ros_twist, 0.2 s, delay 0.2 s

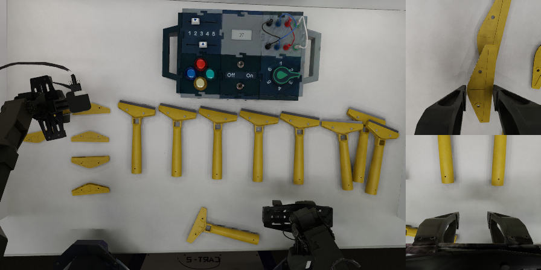R 192 -214 113, -1 0 -100, -2 -100 0, 44. L 433 368 46, 2 0 -100, -98 -18 -2, 29. Camera 431 -9 875, -8 1 -100, 0 -100 -1

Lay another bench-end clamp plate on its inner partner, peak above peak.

right_twist: {linear: {x: 0.000, y: 0.000, z: 0.000}, angular: {x: 0.00, y: 0.00, z: 0.00}}
right_gripper: {position: 0.044}
left_twist: {linear: {x: -0.001, y: -0.055, z: -0.009}, angular: {x: 0.01, y: -0.01, z: -0.08}}
left_gripper: {position: 0.019}
